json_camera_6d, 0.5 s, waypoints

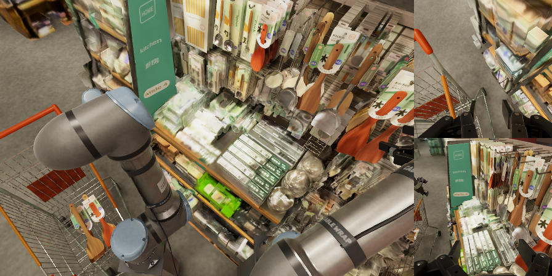R 442 -4 566, -44 -32 84, 86 -42 29, 88. L -505 -85 1128, -32 18 93, 93 -14 35, 43. Camera 1884, 1 -55 -84
{"right": {"position": [0.442, -0.004, 0.566], "rotation": [-0.263, -0.849, -0.458, 0.857, -0.423, 0.293], "gripper": 0.088}, "left": {"position": [-0.505, -0.085, 1.128], "rotation": [-0.193, -0.974, 0.122, 0.927, -0.140, 0.348], "gripper": 0.043}}

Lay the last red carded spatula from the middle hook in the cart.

{"right": {"position": [0.442, -0.004, 0.566], "rotation": [-0.263, -0.849, -0.458, 0.857, -0.424, 0.293], "gripper": 0.088}, "left": {"position": [-0.308, -0.239, 1.118], "rotation": [0.091, -0.987, -0.136, 0.963, 0.052, 0.264], "gripper": 0.044}}
